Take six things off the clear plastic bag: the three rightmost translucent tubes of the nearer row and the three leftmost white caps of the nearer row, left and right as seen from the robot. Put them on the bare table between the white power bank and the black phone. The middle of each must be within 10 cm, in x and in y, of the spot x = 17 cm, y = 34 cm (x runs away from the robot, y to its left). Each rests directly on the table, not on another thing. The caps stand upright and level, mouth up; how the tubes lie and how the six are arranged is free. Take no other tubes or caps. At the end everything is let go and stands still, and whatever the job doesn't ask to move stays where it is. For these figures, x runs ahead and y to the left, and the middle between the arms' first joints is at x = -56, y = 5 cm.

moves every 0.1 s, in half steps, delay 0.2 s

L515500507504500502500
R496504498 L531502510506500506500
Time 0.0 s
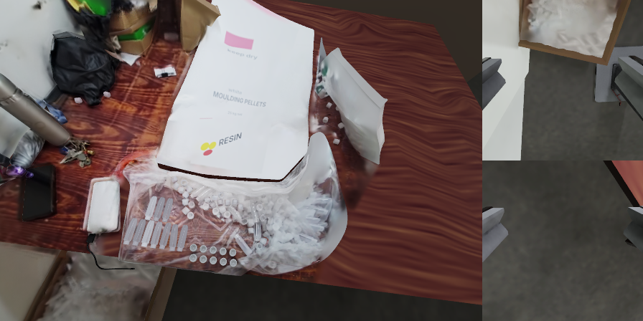C562 R591629203502596529573479565083e637584169 L356627186503600502600497505083e318580158

R496504498 L564500525514502505494e525478538
L591498539520504504494e535472547
L606496550524506502490
L620498555528506500494
L626500556530504500491
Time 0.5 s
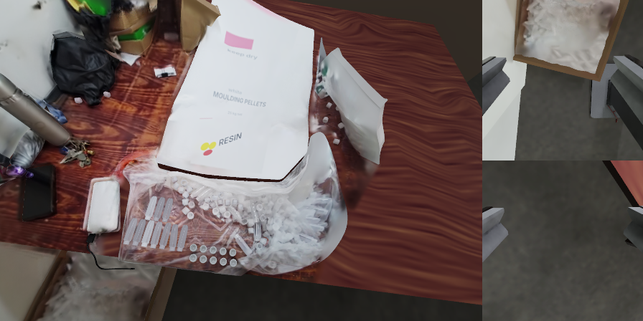C562 R591629203502596529573479565083e637584169 L373626194499599515600500507075e328577167

L628502554530506502494e598490554
L628504554530506502492e599490544
L624504558532506502495
L626506556530506502494
L626508556530504502500
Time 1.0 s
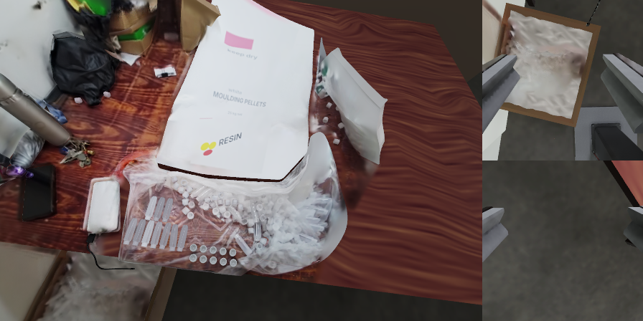C562 R591629203502596529573479565083e637584169 L402626209498591540600500506064e350577178

L626510556532504500494
L624510558532504500500
L626514556532504502495
L624514556532504502500
L622516557530504502500
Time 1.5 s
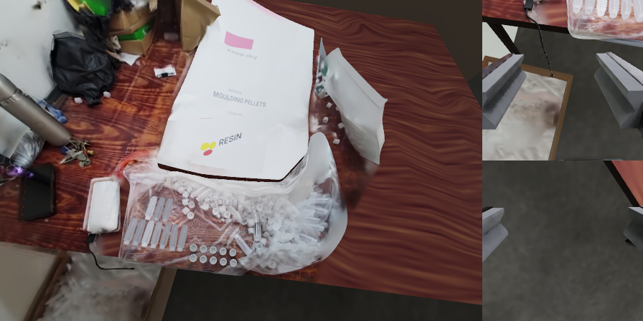C562 R591629203502596529573479565083e637584169 L436629228497574567600499505055e378577180

L622522559528506502500
L608522550522506500500
L589520539516504501500
L560518525510502501500
L543514511
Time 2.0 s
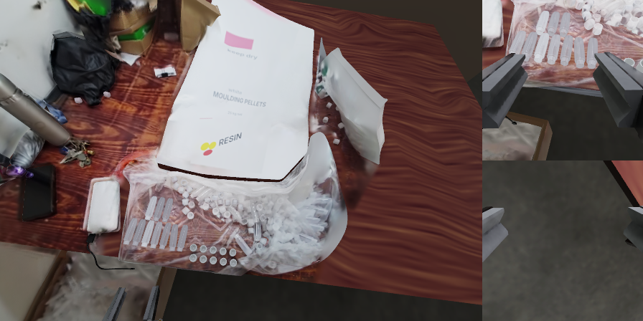C562 R591629203502596529573479565083e637584169 L461633243497557582600499504054e399577175

L522510502
L510506495
L506504494
L504504494
L504504494
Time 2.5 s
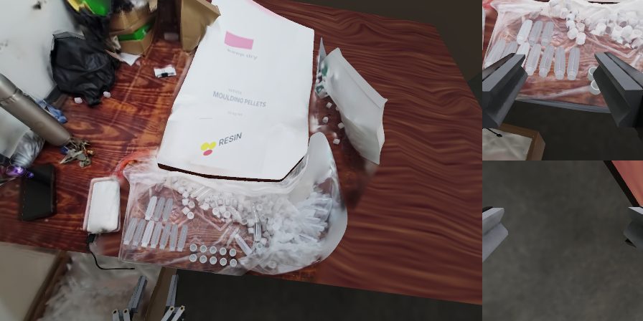C562 R591629203502596529573479565083e637584169 L469634247498554584600499503054e407577170

L504504494
L502504496
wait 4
L502512502500504500490
L504524504500508500490
L503544510500514500479
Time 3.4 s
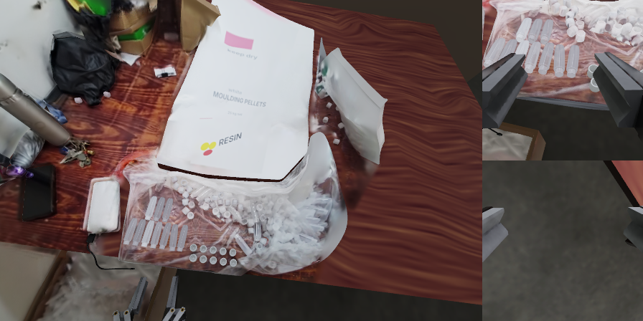C562 R591629203502596529573479565083e637584169 L469635246499555584600499502052e407577170

L505560514500518500485
L501554514500514502486
L501542514500508502493
L501530514500504500494
L499524510
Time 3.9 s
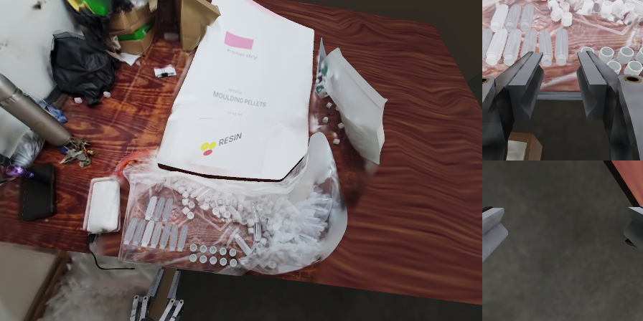C562 R591629203502596529573479565083e637584169 L471646249509554583599500490026e401582171

L500512506
hold
hold
hold
L501510510
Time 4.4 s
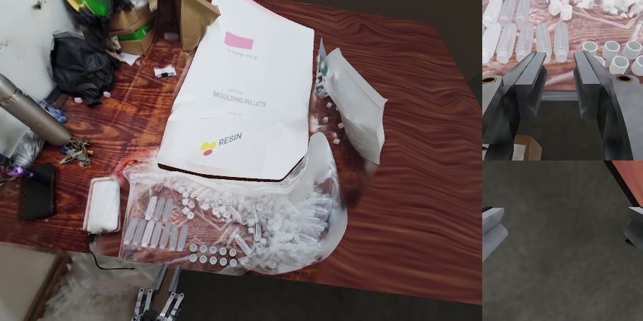C562 R591629203502596529573479565083e637584169 L471650251510554583599500489022e402584170

L503518518
L505530535
L506540547
L507530539
L508520529
L508510523
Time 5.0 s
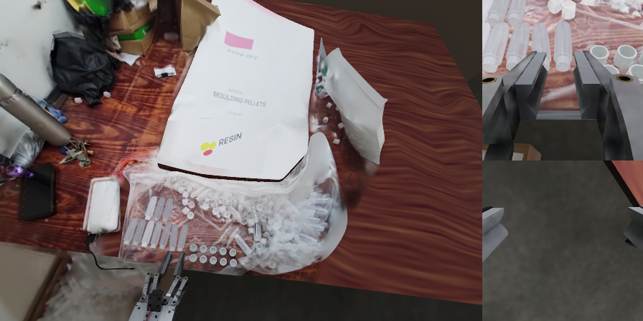C562 R591629203502596529573479565083e637584169 L471657260510554583599499489022e406585166

L507506517
L503502510
L504502502
L502502502500500500487
L502500500500500500487e501490508
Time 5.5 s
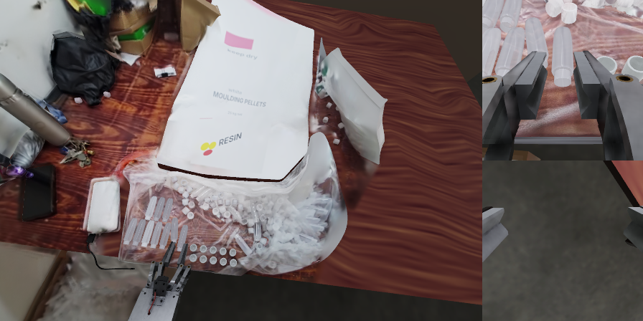C562 R591629203502596529573479565083e637584169 L472659265510554583599499489022e412587161

L500500500500500500493e497490510
L498496504
hold
hold
L496492498500500500505
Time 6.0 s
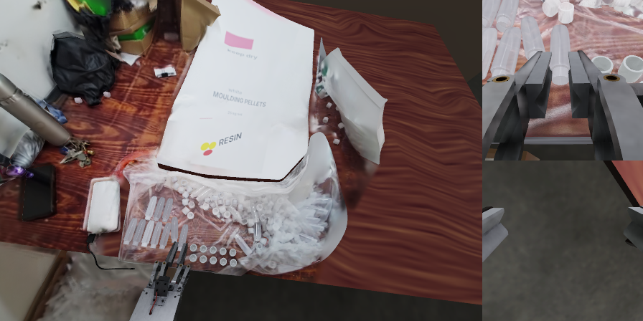C562 R591629203502596529573479565083e637584169 L473659265510554583599499488013e412585162

L494482496
L490466495
L489454491
L488460493
L490470499
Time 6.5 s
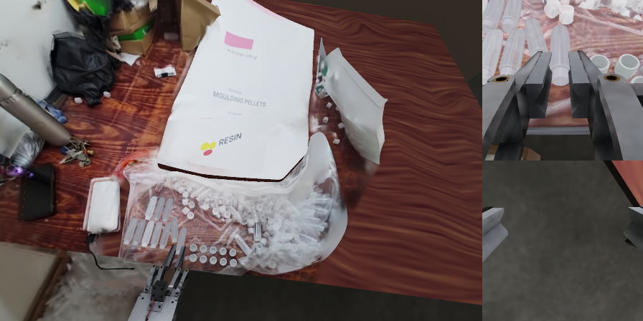C562 R591629203502596529573479565083e637584169 L472654262510555583599500488013e407582167

L494486500
L498496500
hold
hold
L484494505
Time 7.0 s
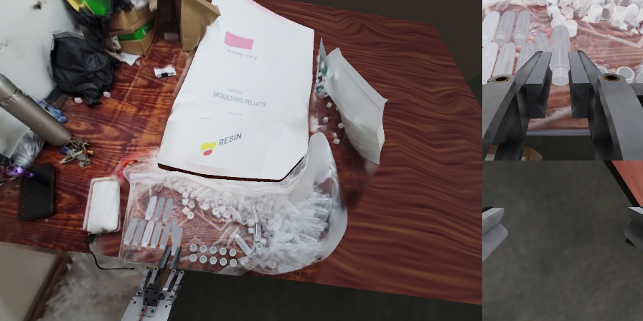C562 R591629203502596529573479565083e637584169 L471651262510555583599499488014e402579172

L469490508500498500500
L436484525500492500500
L411480535500490500500
L388480548500490500500
L377482557500490500500
L373486562502488502500
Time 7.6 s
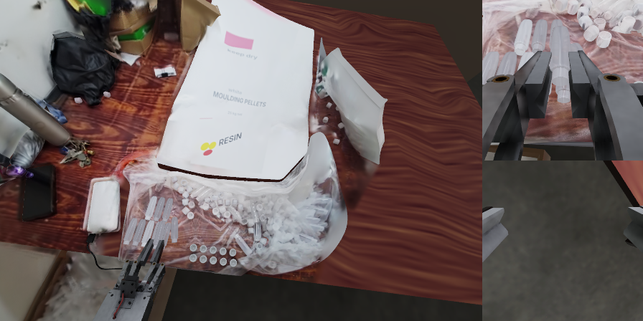C562 R591629203502596529573479565083e637584169 L454647268506555583600499493014e390577178

L373488560502488502500
L375492561500488500500
L373494564500488500500
L377494561500490500500
L377496561500490500500
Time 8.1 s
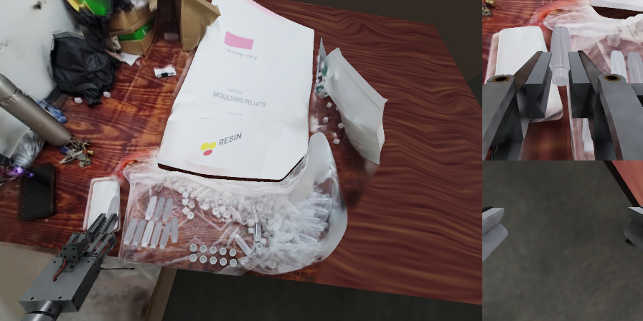C562 R591629203502596529573479565083e637584169 L422644283498555584600500503014e370574182

L381502559500490500500e446504494
L383504555500490500500e455508491
L403528539500494498500
L420542526500496500500
L449554516
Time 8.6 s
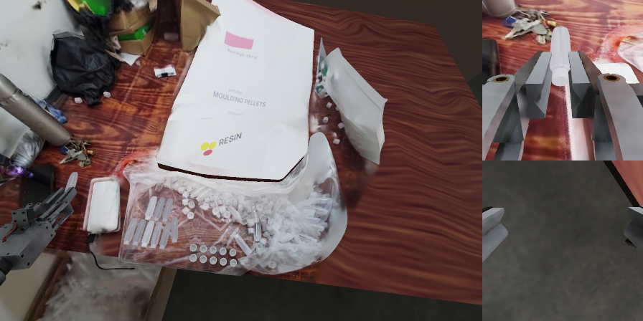C562 R591629203502596529573479565083e637584169 L395644298492554584600499510013e359574182

L475558512
L492552505
L500542502
L502530502
L504522500
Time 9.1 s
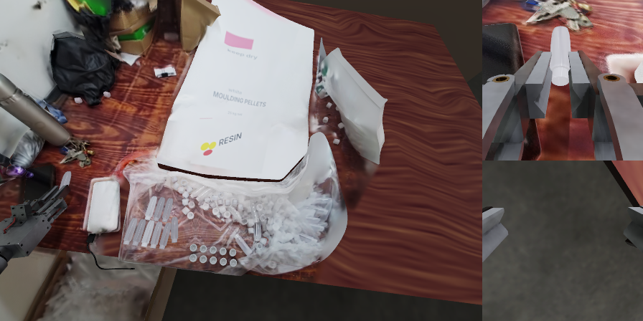C562 R591629203502596529573479565083e637584169 L385656302490554584599499512013e360580179

L504512500
L502504500
hold
hold
hold
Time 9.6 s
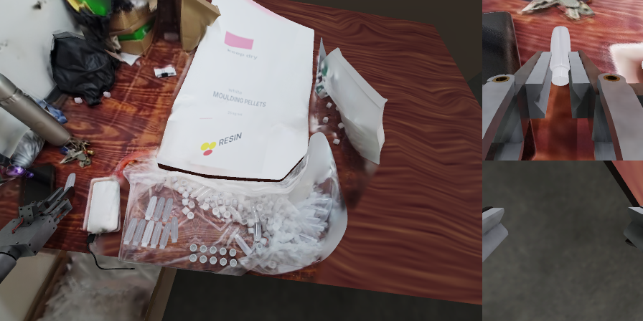C562 R591629203502596529573479565083e637584169 L385660303491554584599500511013e364583178

L500502498500500500515
L500502498500500500515
L498488498500500500510
L494476496
L499452490
L503432486
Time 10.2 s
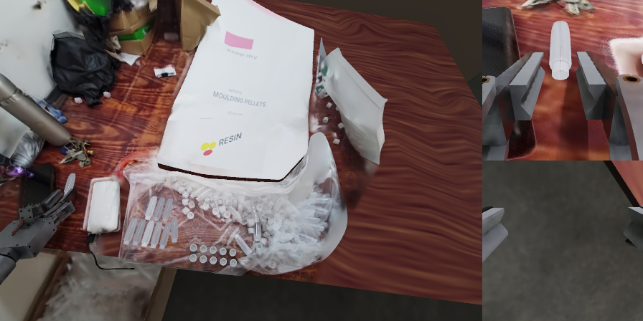C562 R591629203502596529573479565083e637584169 L385660301491554583599500511027e362582178

L537436467500502498500
L569450443500506498500
L586468428500508500500
L592480425500510500500
L596488423502510500500
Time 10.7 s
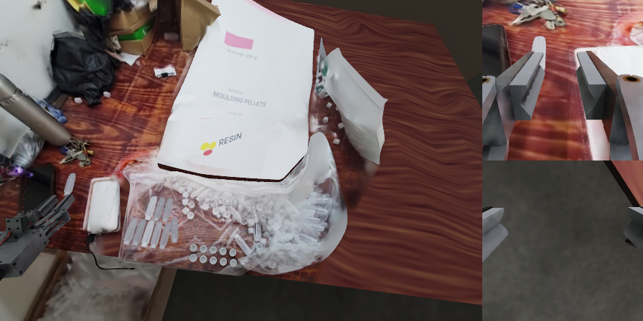C562 R591629203502596529573479565083e637584169 L397646289494555583600500508027e355576180

L596492421502510500500
L600496419500510500500
L602498420498510500500e545528493
L604498420500512500500e551530492
L605502418500510498500
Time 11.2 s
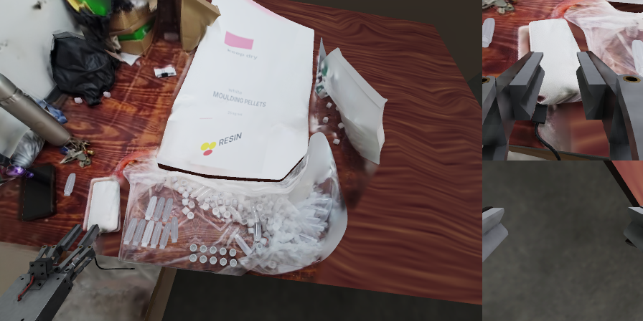C562 R591629203502596529573479565083e637584169 L420643271500554584600500499027e361578180

L604504422500510500495
L608502424500512500495
L598510445500510498500
L589518469
L561522493
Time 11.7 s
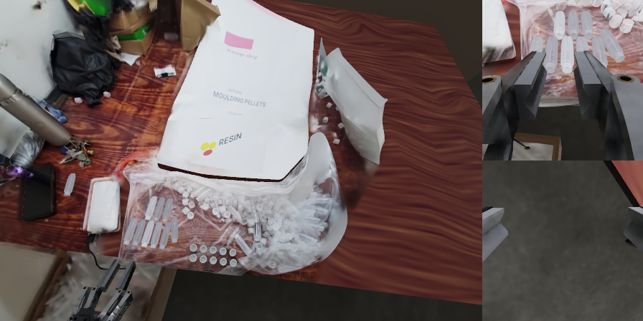C562 R591629203502596529573479565083e637584169 L450644251509554584599500489023e378583178

L537524509
L519522513
L511520511
L504510506
hold
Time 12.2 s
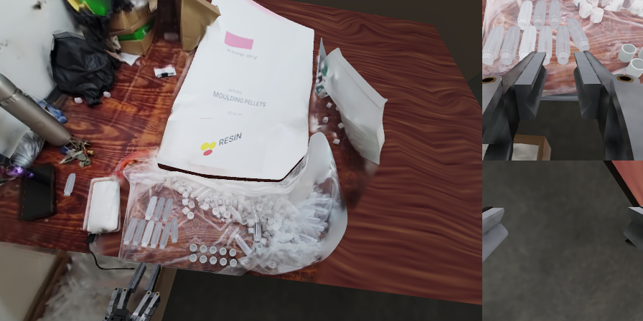C562 R591629203502596529573479565083e637584169 L458649252510554584599500489023e388585175

hold
hold
L502508506
L503518514
L504532524
L505542535
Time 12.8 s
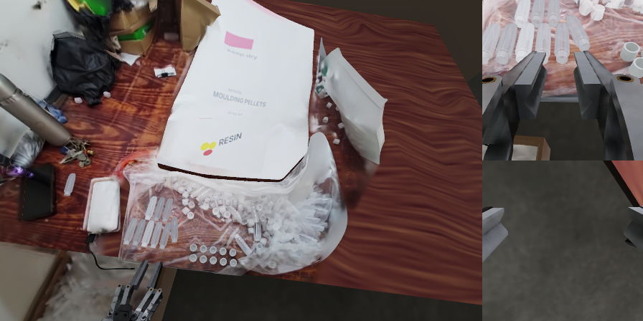C562 R591629203502596529573479565083e637584169 L459652254510554584599499489023e389586174

L508532533
L508520527
L506512521
L505506518
L501502510
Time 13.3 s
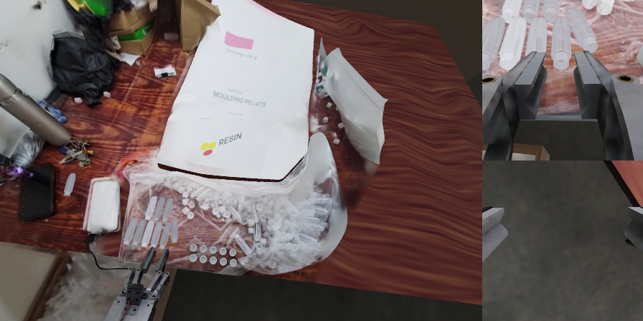C562 R591629203502596529573479565083e637584169 L460659262510554584599499489023e394587172

hold
hold
hold
L502498504
L501498508
L502498506
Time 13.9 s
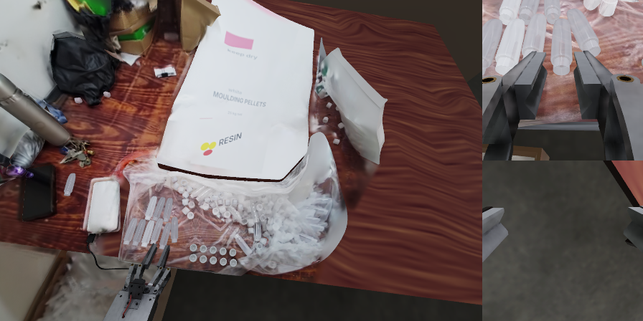C562 R591629203502596529573479565083e637584169 L460660264510554584599499489023e395587171

hold
L502500500500500500487
L502500500500502500487
L500500500500502500492
hold
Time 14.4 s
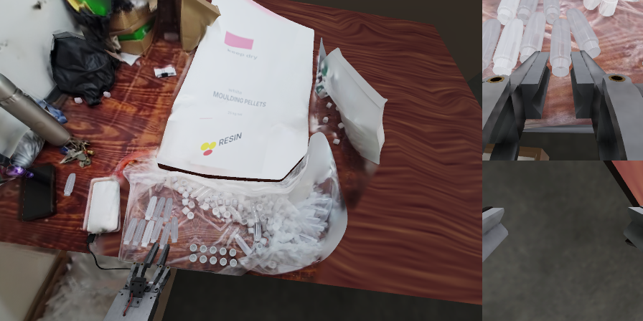C562 R591629203502596529573479565083e637584169 L460660264510554583599499489013e395587171

hold
hold
L498492498500500500505
L496482496
L492466493
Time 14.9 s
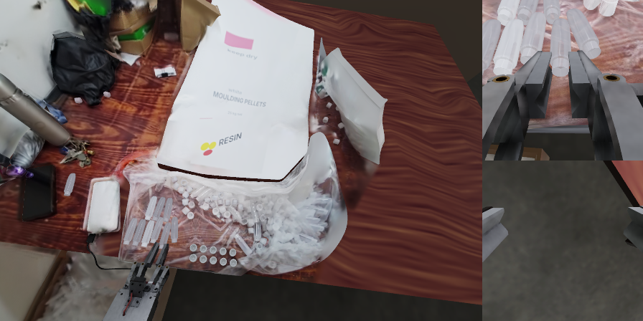C562 R591629203502596529573479565083e637584169 L460660264510554583599499488013e394587172

L489456489
L488462493
L492474497
L496488498
L498496500
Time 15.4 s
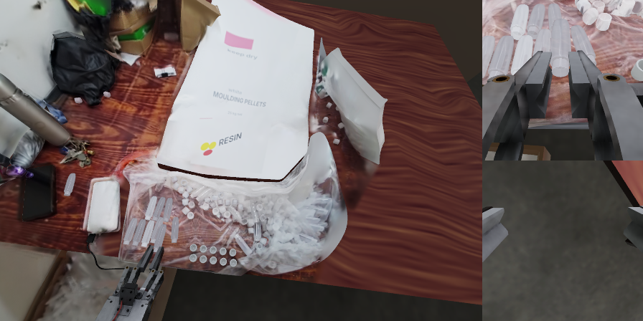C562 R591629203502596529573479565083e637584169 L459652262510554583599499488013e390584175

hold
hold
L486496503
L473490506
L442484520
L418480528500498500500
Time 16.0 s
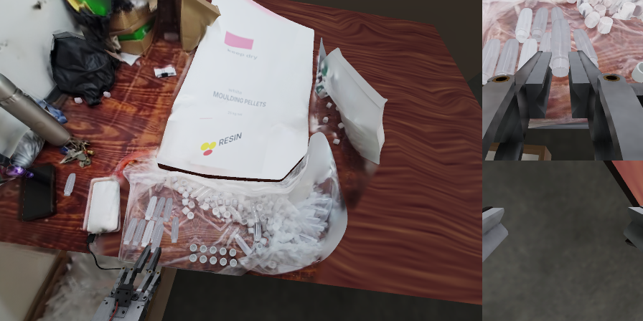C562 R591629203502596529573479565083e637584169 L456650262510555583599499488013e384583177

L395480540
L382480549500496500500
L374486553
L377488555500496502500
L377492555500494502500
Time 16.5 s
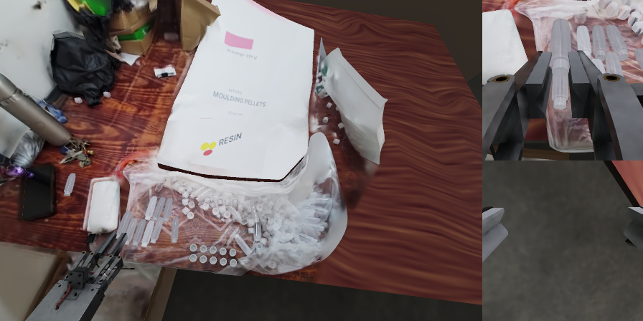C562 R591629203502596529573479565083e637584169 L434646270510555583599499489013e366580180

L377492557e419492484
L384502551e427498478
L388510546
L413530537
L429546531
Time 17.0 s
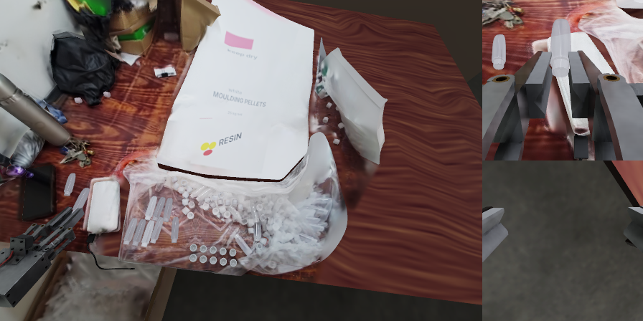C562 R591629203502596529573479565083e637584169 L402644285508555583600500491013e346577177

L463554517
L483556511
L495548508
L502538502
L502526502
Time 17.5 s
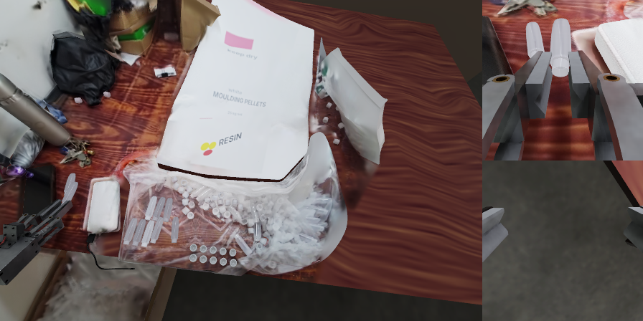C562 R591629203502596529573479565083e637584169 L391656291507554584600500492013e344581174

L502522500
L502512500
L502504498
hold
hold
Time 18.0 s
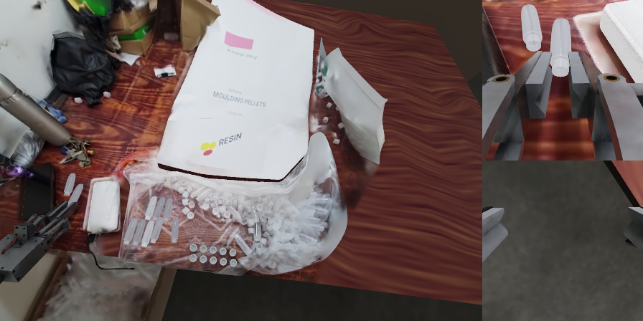C562 R591629203502596529573479565083e637584169 L391660292507554584600500492013e346584174

L500502500500498500515
L498502500500498500515
L498488498500500500511
L494474496
L499448490
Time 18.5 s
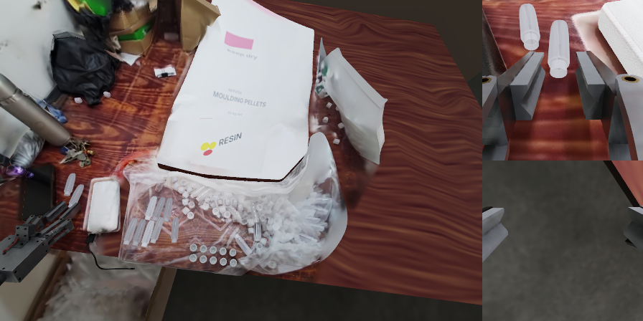C562 R591629203502596529573479565083e637584169 L392660291507555584600500492027e346584174

L505428482
L549436464
L584452448
L613472438
L619484437
